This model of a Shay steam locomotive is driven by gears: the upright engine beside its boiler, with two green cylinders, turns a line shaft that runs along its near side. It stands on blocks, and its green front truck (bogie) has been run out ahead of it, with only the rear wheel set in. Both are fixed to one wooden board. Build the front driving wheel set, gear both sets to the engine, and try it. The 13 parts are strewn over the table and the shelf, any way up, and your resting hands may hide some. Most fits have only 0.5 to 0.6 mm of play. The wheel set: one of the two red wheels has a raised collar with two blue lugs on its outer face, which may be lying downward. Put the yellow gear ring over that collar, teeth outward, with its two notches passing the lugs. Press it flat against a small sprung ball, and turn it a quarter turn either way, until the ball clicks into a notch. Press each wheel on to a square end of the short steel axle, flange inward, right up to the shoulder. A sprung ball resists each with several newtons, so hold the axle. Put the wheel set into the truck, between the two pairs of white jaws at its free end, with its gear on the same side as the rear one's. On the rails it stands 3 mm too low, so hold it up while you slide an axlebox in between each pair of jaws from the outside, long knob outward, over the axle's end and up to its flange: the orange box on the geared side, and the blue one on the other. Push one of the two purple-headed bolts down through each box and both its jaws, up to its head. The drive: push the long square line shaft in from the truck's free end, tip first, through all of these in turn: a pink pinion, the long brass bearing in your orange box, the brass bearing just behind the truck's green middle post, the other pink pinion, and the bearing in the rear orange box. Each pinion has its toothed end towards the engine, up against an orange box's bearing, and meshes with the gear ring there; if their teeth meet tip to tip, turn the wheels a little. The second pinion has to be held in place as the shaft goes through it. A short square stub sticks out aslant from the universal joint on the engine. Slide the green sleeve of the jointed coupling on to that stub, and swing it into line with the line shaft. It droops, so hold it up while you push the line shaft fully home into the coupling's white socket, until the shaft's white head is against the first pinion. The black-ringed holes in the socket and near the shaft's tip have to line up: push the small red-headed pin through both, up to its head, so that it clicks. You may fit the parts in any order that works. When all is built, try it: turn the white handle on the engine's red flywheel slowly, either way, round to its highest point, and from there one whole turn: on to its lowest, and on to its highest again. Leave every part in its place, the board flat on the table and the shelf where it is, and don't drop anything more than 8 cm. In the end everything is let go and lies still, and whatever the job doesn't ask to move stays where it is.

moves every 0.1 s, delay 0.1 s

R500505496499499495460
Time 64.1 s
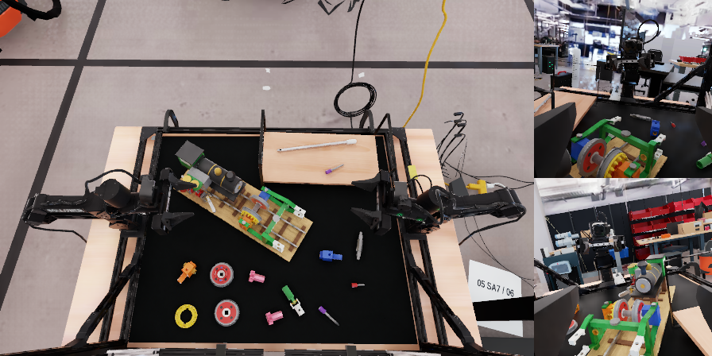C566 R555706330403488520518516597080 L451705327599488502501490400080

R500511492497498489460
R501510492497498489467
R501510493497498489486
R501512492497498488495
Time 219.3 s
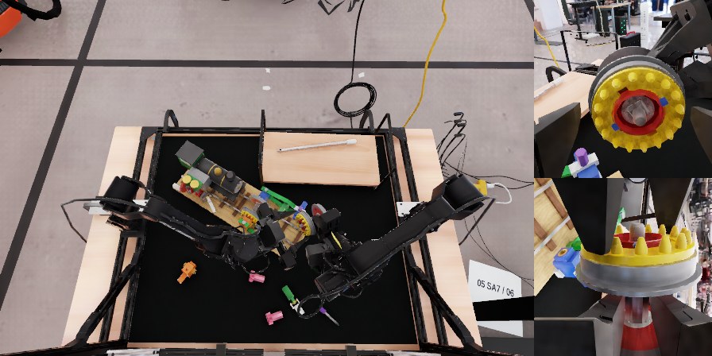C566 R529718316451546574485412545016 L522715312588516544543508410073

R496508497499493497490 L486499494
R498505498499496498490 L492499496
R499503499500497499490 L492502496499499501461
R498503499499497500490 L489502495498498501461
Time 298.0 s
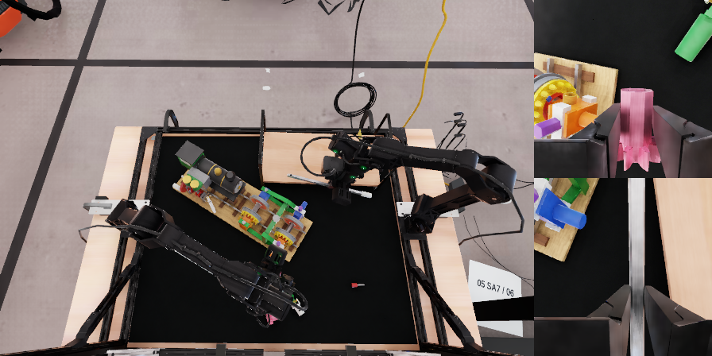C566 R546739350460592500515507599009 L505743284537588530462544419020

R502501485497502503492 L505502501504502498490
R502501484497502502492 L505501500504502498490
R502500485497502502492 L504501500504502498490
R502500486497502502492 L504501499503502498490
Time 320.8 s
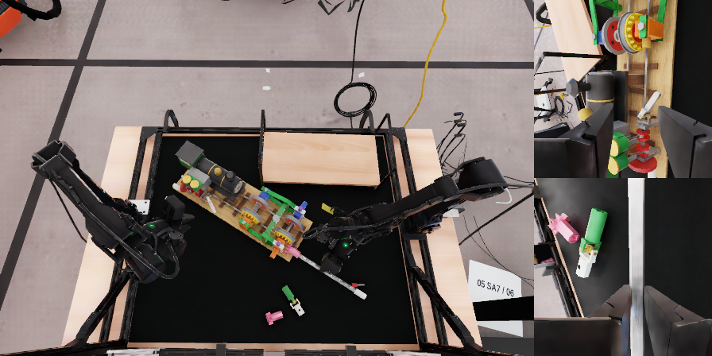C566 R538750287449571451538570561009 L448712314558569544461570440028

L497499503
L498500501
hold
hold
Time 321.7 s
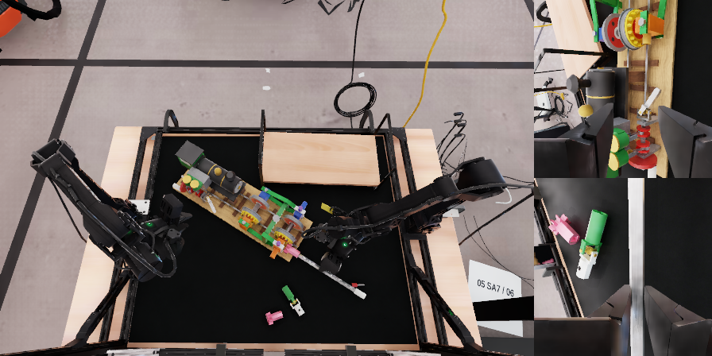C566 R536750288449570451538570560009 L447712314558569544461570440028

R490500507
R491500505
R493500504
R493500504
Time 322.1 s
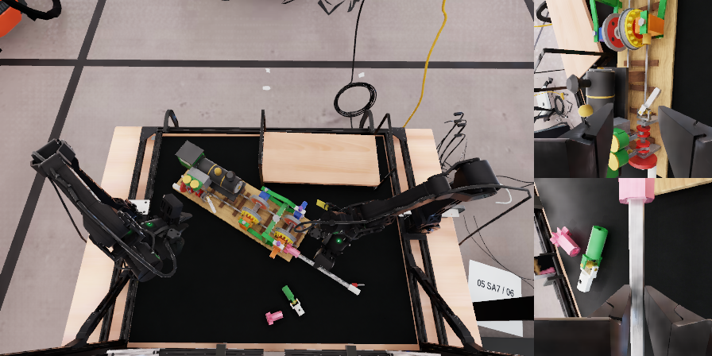C566 R533750290449570451538570560009 L447712314558569544461570440028

R495500503
R496500503
R496500503
R496501503
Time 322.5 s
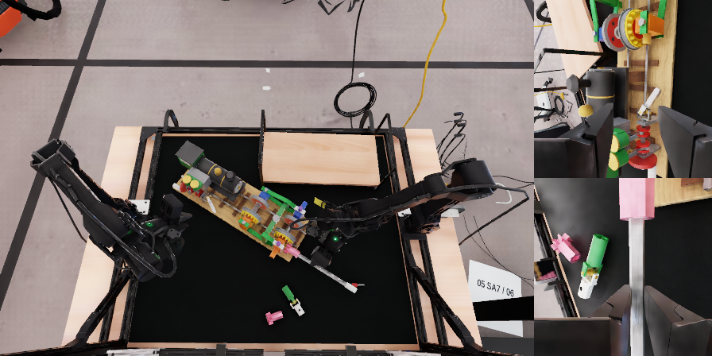C566 R531750292449570451538570560009 L447712314558569544461570440028

R495500503
R496501503
R496501502
R496500502
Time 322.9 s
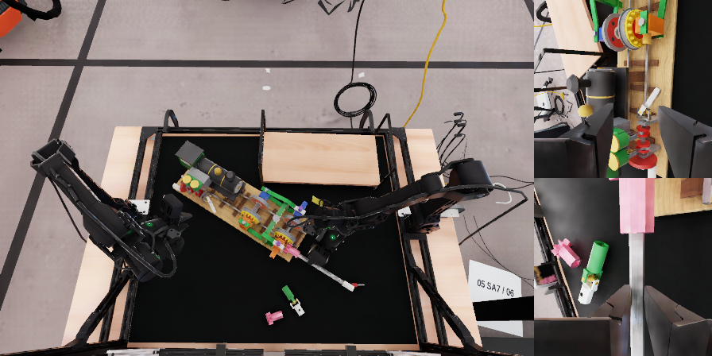C566 R529750293448570451538570560009 L447712314558569544461570440028

R497501502
R497500502
R497500502
R496500502
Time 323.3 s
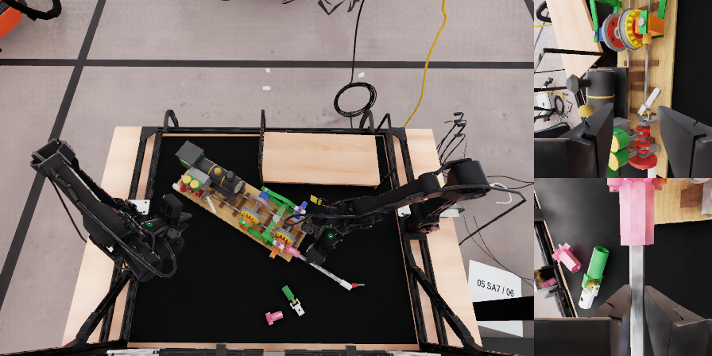C566 R528750293448570451538570560009 L447712314558569544461570440028

R496500503
R496500503
R498500502
hold
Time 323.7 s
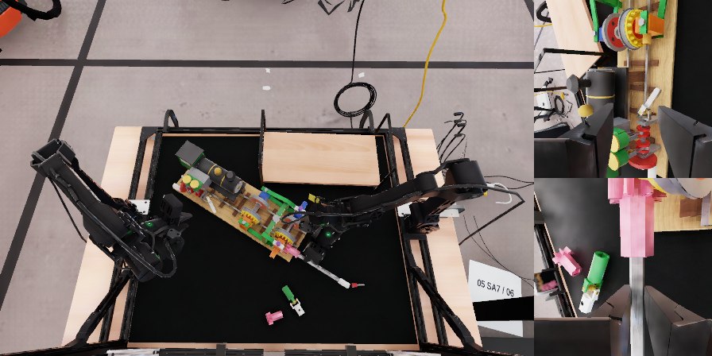C566 R526750294449570451538570560009 L447712314558569544461570440028

hold
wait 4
R500500500500500500514
R501501500500500500514
R500501500500500500512
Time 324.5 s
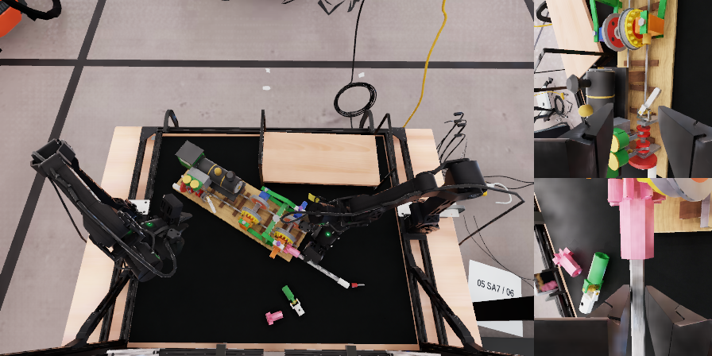C566 R526750295449570451538570560015 L447712314558569544461570440028

hold
hold
hold
hold
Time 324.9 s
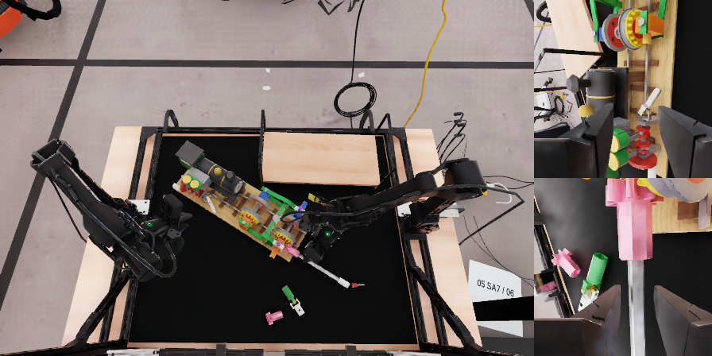C566 R526751295449571451539570560022 L447712314558569544461570440028

hold
hold
hold
hold
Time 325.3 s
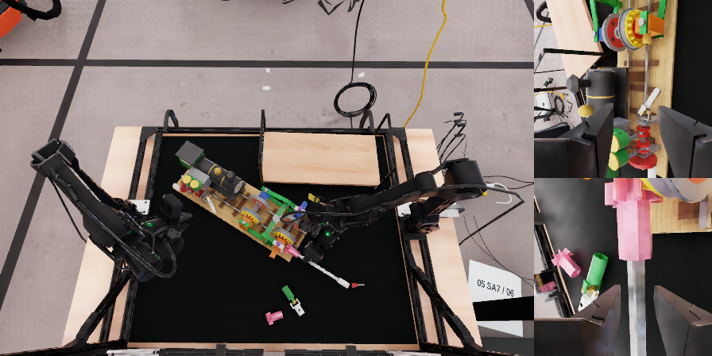C566 R526751295449571451539570560022 L447712314558569544461570440028

R503495502501499501500
R506490504
R508488504502499501500
R508488505
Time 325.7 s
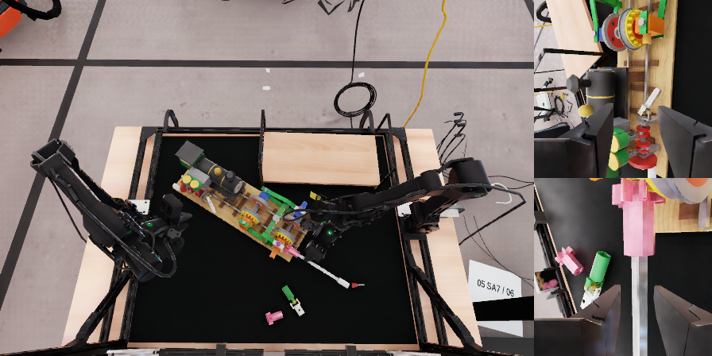C566 R528747296448571452537570561022 L447712314558569544461570440028

R508488504502498501500
R504490497504496502517
R500491491507495503517
R498491488508494504510
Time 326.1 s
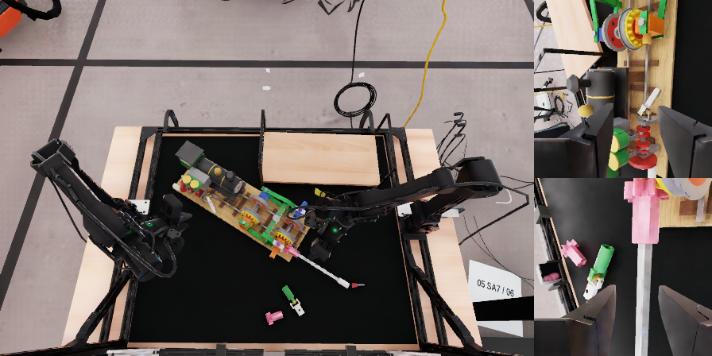C566 R530744295449572453534568566033 L447712314558569544461570440028

R498491489507494504500
R497494488507495504500
R496497486507495504500
R495498486507495504500
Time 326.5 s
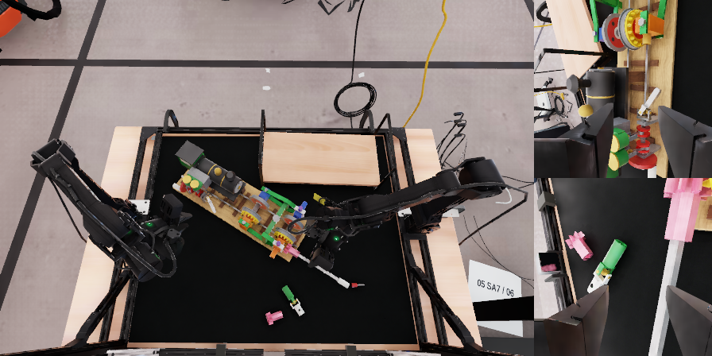C566 R528741291448574456525562574038 L447712314558569544461570440028

R495498486507495504500
R496499491505496502500
R496500490505496502500
R495500488506496503500
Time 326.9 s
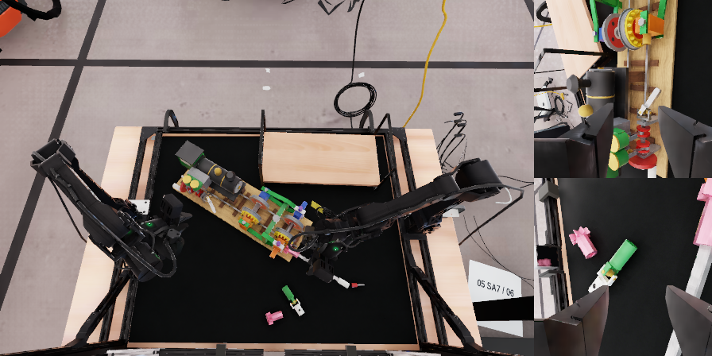C566 R526741286448575459517556581038 L447712314558569544461570440028

R495501486507495504500
R494501487506495504500
R496501490505496503500
R496501490505496503500
